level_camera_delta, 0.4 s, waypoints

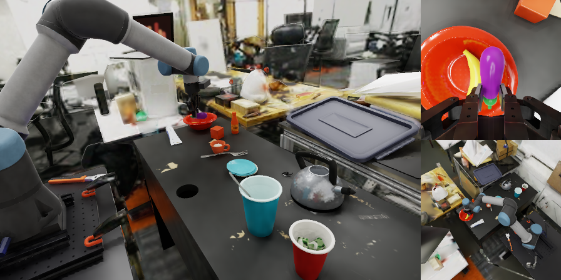R -106 370 1111, 0 100 1, -32 1 -95, 22. Camera 462, -4 43 90, 100 9 0

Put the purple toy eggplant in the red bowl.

R500507561499490501478
